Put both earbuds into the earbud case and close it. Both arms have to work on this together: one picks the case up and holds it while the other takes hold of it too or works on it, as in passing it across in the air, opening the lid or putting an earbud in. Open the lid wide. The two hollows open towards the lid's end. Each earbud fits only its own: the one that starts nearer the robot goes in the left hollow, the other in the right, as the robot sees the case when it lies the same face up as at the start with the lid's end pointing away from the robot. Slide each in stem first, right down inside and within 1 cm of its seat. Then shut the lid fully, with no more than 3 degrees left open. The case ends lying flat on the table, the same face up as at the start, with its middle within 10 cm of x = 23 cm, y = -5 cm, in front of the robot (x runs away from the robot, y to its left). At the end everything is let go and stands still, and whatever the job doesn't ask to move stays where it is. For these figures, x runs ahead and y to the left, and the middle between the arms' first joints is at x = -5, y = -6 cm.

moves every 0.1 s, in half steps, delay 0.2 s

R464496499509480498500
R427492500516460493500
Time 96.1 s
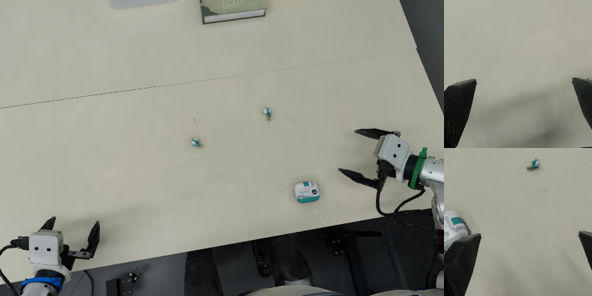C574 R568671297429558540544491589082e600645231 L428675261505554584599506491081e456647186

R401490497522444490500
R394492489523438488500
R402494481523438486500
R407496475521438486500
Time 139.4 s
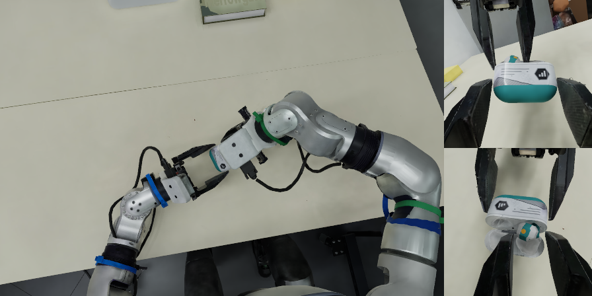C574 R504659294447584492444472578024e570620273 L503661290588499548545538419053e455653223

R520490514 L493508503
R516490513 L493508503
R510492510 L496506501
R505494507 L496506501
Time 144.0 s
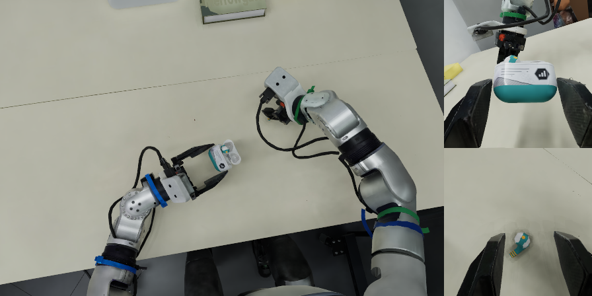C574 R530682328456582537565501576039e570635271 L503661290587500549545537419053e455653223

R498524491
R496522497
R498522500
R504522501
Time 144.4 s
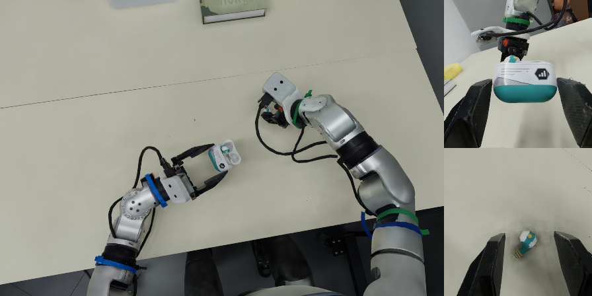C574 R529685326455582536563501578039e570637270 L503661290587500549545537419053e455653223

R510524500
R508520500
R506520499
R506522499
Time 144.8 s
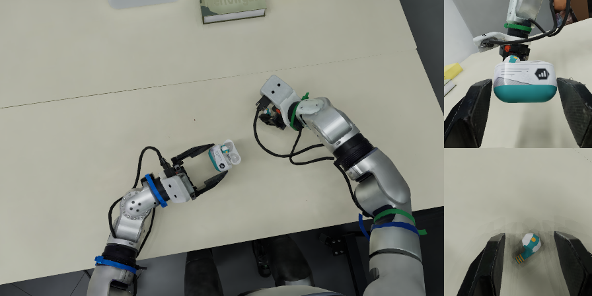C574 R528688326455581536563500578039e569638270 L503661290587500549545537419053e455653223

R506518499
R508512500
R506508499
R507508497498500498495
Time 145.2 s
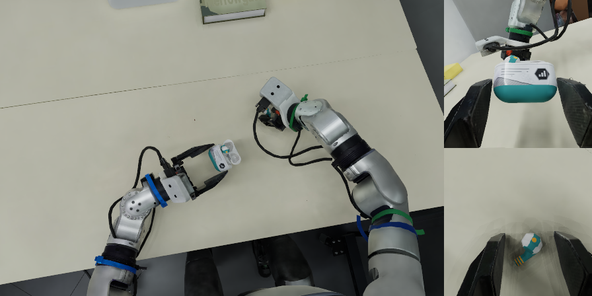C574 R528690327455581537563500578039e568639269 L503661290587500549545537419053e455653223

R507508497498500498495
R507508497498500498490
R509508498498502498490
R508508500498502498490
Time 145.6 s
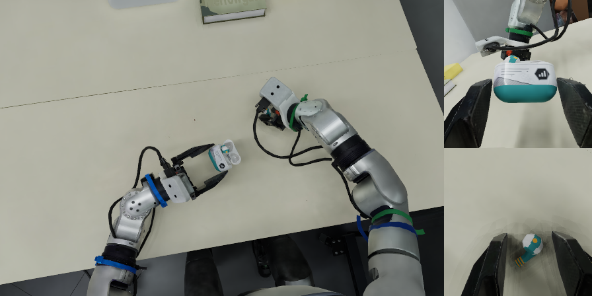C574 R528690326454581536562500578033e568639269 L503661290587500549545537419053e455653223

R506506499498502498490
R507506497498502498490
R507506497498502498490
R507506497498502498492
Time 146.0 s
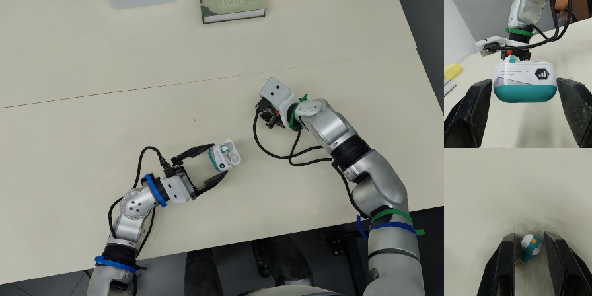C574 R528690326454581536562500579019e568639269 L503661290587500549545537419053e455653223

R507506497498502498493
R507506497498502498495
R507506497496502497495
R507506497496502497505
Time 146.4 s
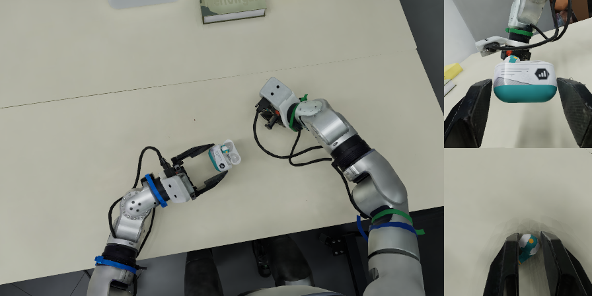C574 R528690326454581536562500579016e568639269 L503661290587500549545537419053e455653223

R507506497
R502504498
R502504498
R502504498
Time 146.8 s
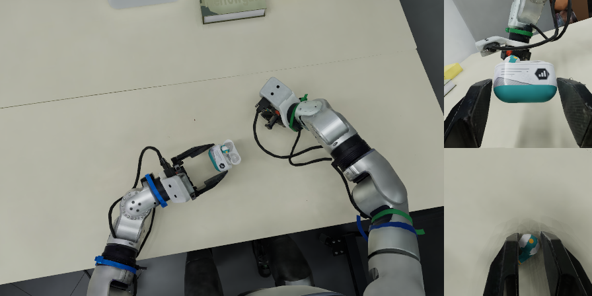C574 R528690326454581536562500578016e568639269 L503661290587500549545537419053e455653223

R502504498
R502504498
R502504498
R499454506504504503500
R497404514509506506500
R478366538525514517500
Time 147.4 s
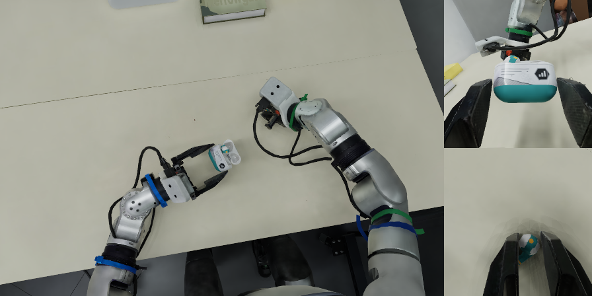C574 R529690327456582536563500578016e568638270 L503661290587500549545537419053e455653223

R447346561541518531500
R447350573548524534500
R450348578552526535500
R460346580554530537500
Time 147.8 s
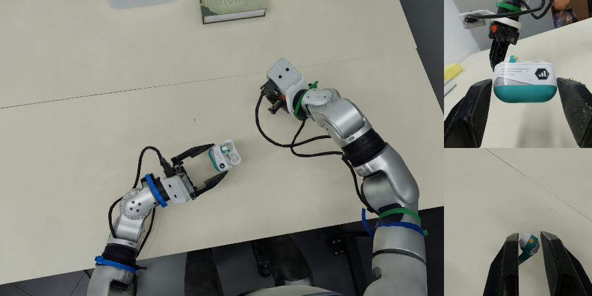C574 R529673333457574552572494569016e570635271 L503661290587500549545537419053e455653223

R470344578551534539500
R499358565545540540500
R526372556537546540500
R550390547529552540500
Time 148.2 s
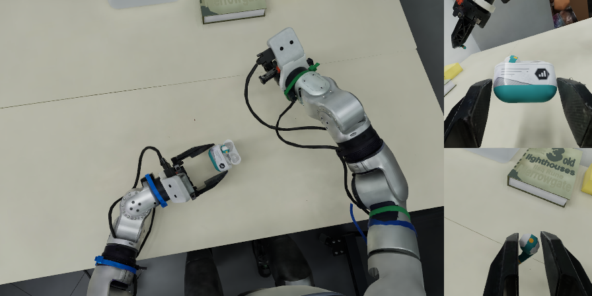C574 R525651346460549577586490551016e567634272 L503661290587500549545537419053e455653223

R554398535526552542500
R560414526520554541500
R567428520517556540500
R570458506509556538500
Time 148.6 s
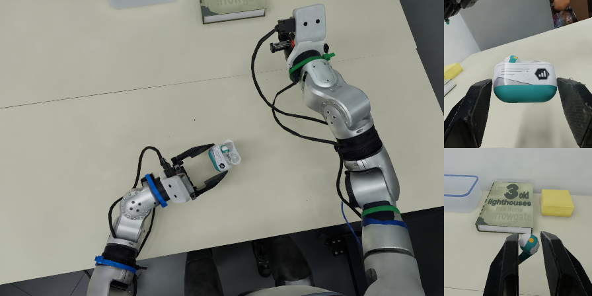C574 R535637354481532593598502519016e564635272 L503661290587500549545537419053e455653223

R574482496501556537500
R576510485493556535500e475524491
R574522478489556535500e475522491
R574536468486556532500
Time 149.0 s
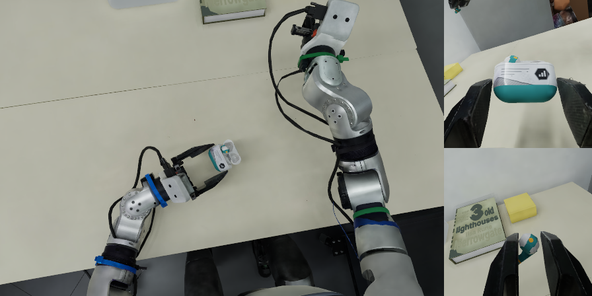C574 R549636354510532594596520483016e561638271 L503661290587500549545537419053e455653223

R577540462482558527500
R555554448477552524500
R543564437471550523500
R526578422464544519500
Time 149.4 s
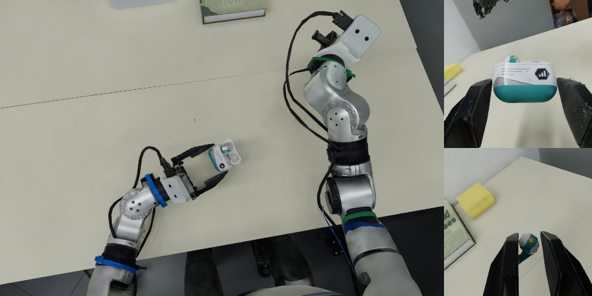C574 R563647347535548580580528448016e558642269 L503661290587500549545537419053e455653223

R515580413462542517500
R508586410460540515500
R506586409458540514500e460524476
R505582422465536513500e458518477
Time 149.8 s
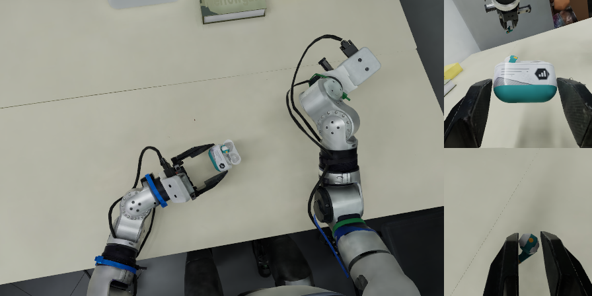C574 R568665331549570551559516421016e554647266 L503661290587500549545537419053e455653223

R510582431468532508500
R514568462483520503500
R503556486496510501500
R497526505
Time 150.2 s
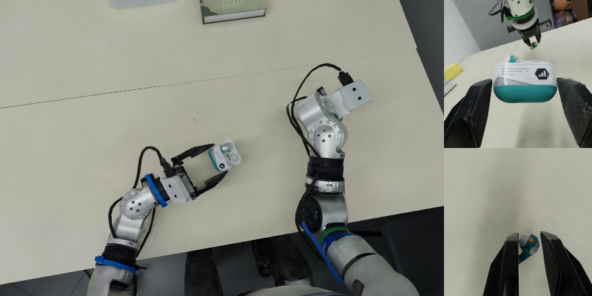C574 R569681316551583522541499409016e549651262 L503661290587500549545537419053e455653223

R494504511506500499500e486498499
R494492511507498497500e485496501
R494488511507498497500
R495484515509498498500
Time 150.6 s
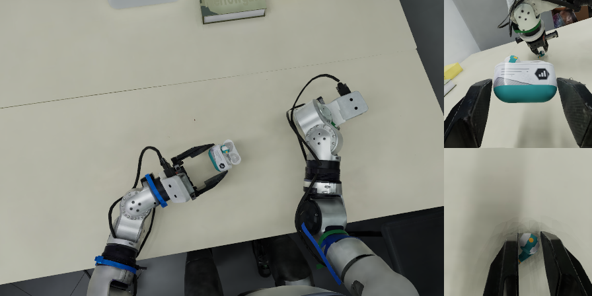C574 R570688314551584517538496407016e548652260 L503661290587500549545537419053e455653223

R493484515508498500500
R493486513508498500500
R494490509
R497492505
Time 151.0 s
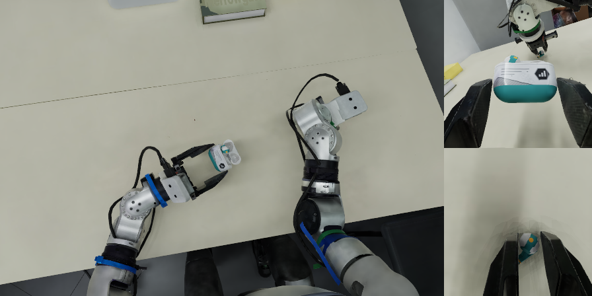C574 R570688315551584519538497408016e547652260 L503661290587500549545537419053e455653223

R499494504
R500496502
hold
hold
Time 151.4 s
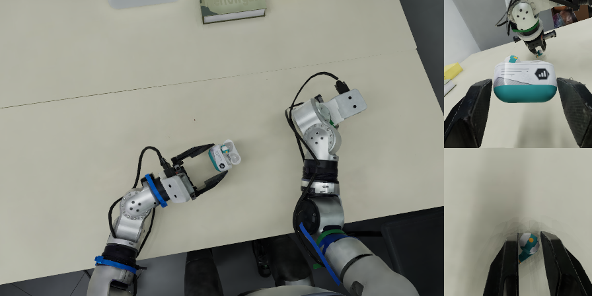C574 R569687315551584520538499408016e547652260 L503661290587500549545537419053e455653223

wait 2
R500506500
R500510500
R500514498
R501520496
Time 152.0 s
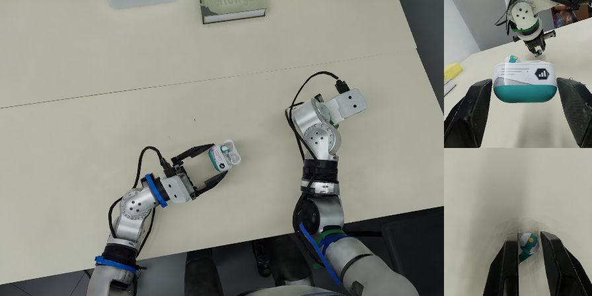C574 R569686316551583521538500408016e547652260 L503661290587500549545537419053e455653223

R501524494
R501526494e488498498
R501524494e486496499
R502524492494500499500
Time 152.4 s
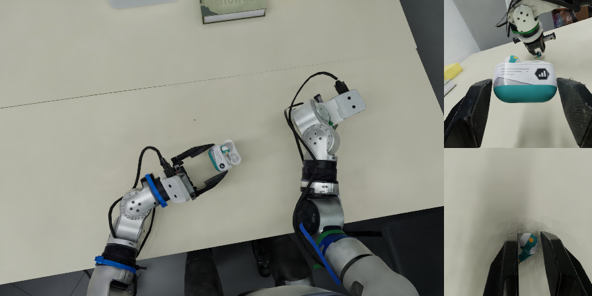C574 R569688316551583523538502408016e547652260 L503661290587500549545537419053e455653223

R505522495
R501522496
R500500500500500500500
R500500500
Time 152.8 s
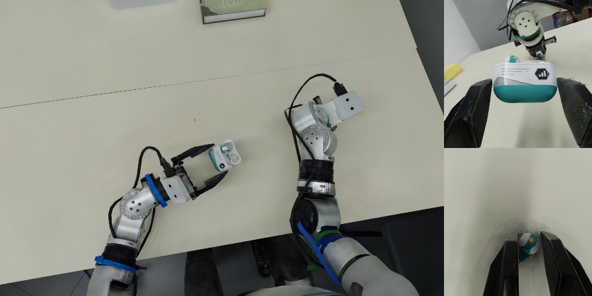C574 R570690317552583522538501407016e545652260 L503661290587500549545537419053e455653223

hold
hold
R500502498500502500524
R500502498500502500524
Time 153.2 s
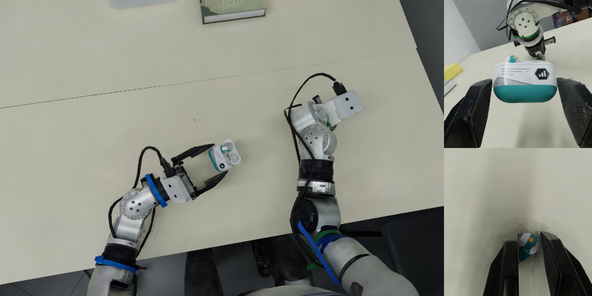C574 R569690317552582523539502408016e545651260 L503661290587500549545537419053e455653223

R500502498500500500516
hold
hold
hold
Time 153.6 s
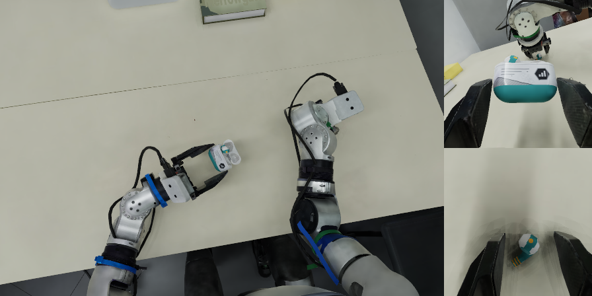C574 R569690317552582523538502408039e545652260 L503661290587500549545537419053e455653223

hold
hold
hold
hold
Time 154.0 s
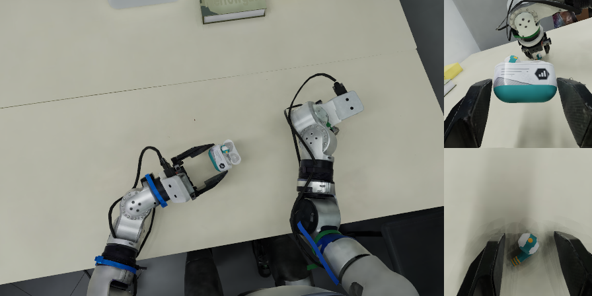C574 R570690317552582523538502408039e545652260 L503661290587500549545537419053e455653223

hold
R500486502
R500472502
R512454523511494496500
R524442545525488495500
R541442571539478487500
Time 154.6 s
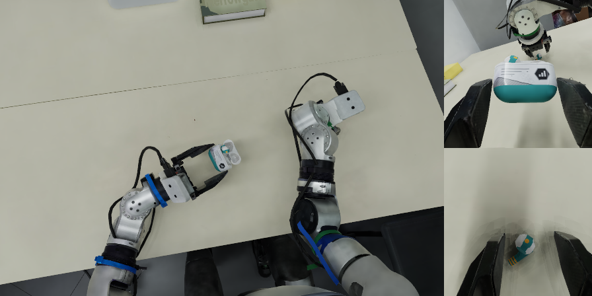C574 R570688317553582523539501408039e546652260 L503661290587500549545537419053e455653223

R550448587550472485500
R548452587551466482500
R541448583549462481500
R532444576545458478500
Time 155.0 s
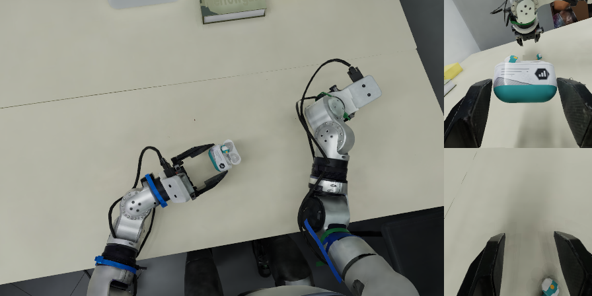C574 R578679328553571547551518416039e551652261 L503661290587500549545537419053e455653223

R527442571544456476500
R513450556536454474500
R505456546532452474500
R495462536525448474500
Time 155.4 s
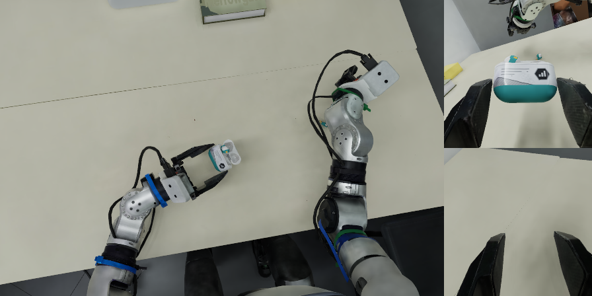C574 R583670342545547576573530439039e559654260 L503661290587500549545537419053e455653223

R492462531524448474500
R486472518517446475500
R482482509513446474500
R478492498509446475500
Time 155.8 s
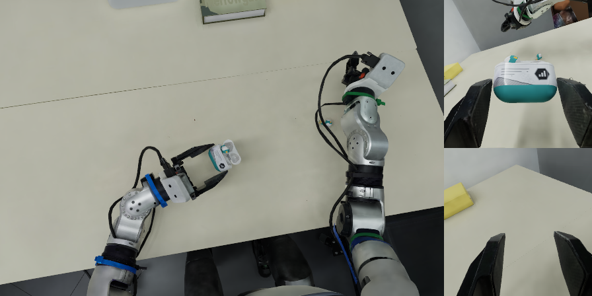C574 R582664348523529593592524470039e568654259 L503661290587500549545537419053e455653223

R475496491507444475500
R478508479500444478500
R479514471498446477500
R482524460492446478500
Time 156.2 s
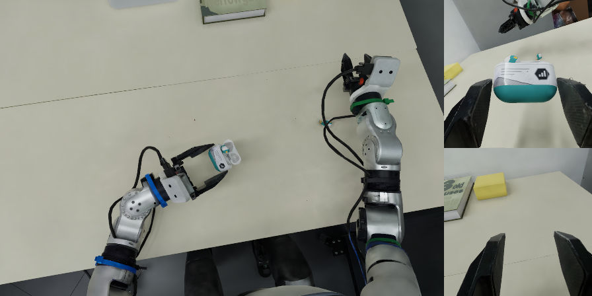C574 R575663348492524597599509506039e575654256 L503661290587500549545537419053e455653223

R483530452490446480500
R491534441485448481500
R494536436483448482500
R505538425479450484500
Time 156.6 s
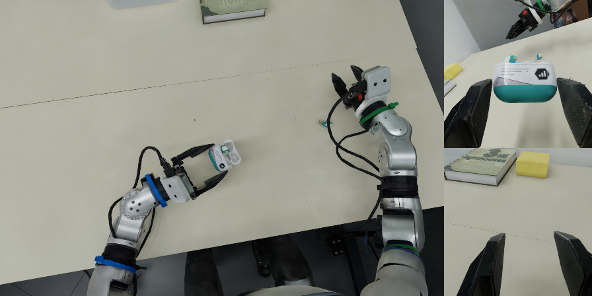C574 R569668341462532587591498541039e583652253 L503661290587500549545537419053e455653223

R510540418474452485500
R518542412471454484500
R518540412471454484500
R519522445484472491500
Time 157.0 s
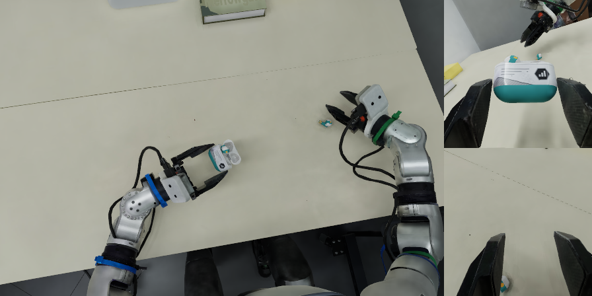C574 R566677327440549563572497570039e588649250 L503661290587500549545537419053e455653223

R518506479495490497500
R518492502
R521490508502506500500
R520486510504508501500
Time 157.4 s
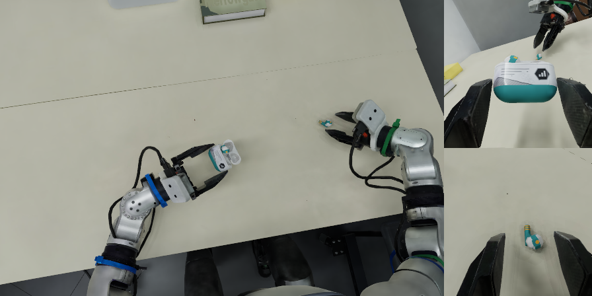C574 R565683317433559545557502582039e591647248 L503661290587500549545537419053e455653223

R520486510504508501500
R516486509504506501500
R511492506
R507498504
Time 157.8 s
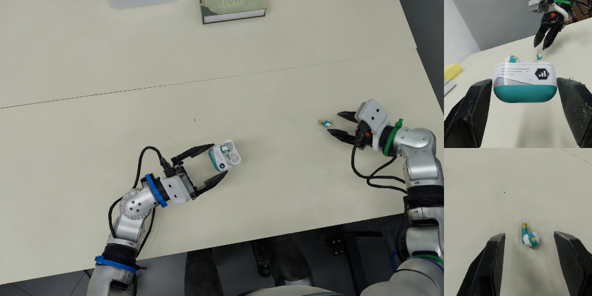C574 R566682317434559546558501581039e591647248 L503661290587500549545537419053e455653223

R504498503
hold
hold
hold
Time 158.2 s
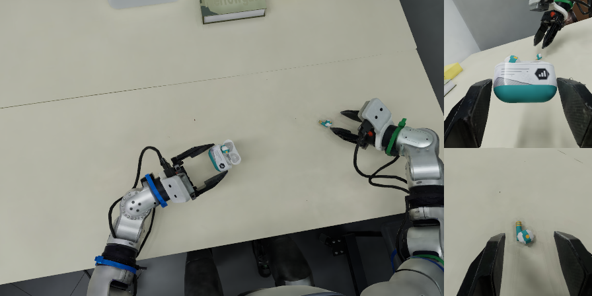C574 R568681318434559547559501581039e591647248 L503661290587500549545537419053e455653223

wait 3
R498512500
R494524501500496500500
R490532500500494502500
R490534498498492502500
R493530496
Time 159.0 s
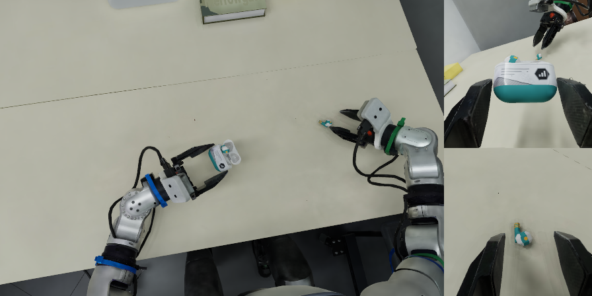C574 R567683318434558547559501581039e591647249 L503661290587500549545537419053e455653223

R494526499
R492524498
R492520498
R493520496
